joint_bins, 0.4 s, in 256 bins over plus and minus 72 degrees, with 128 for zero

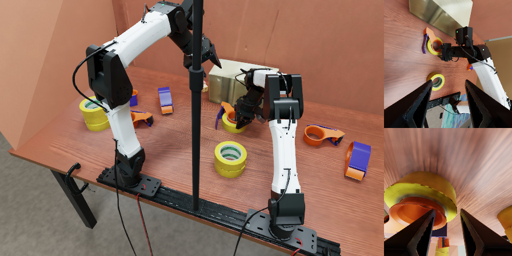R joints 23 137 113 -64 -18 91, 418 -26 49, -7 31 -95, -94 -35 -4, 44. L joints -18 89 102 -70 22 -41, 328 78 332, 37 -52 -77, 16 -78 60, 58. Camera -396 -123 733, 70 26 -67, 35 -94 0

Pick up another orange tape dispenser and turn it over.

124 123 133 116 134 107 114 128 128 128 128 128 128 146
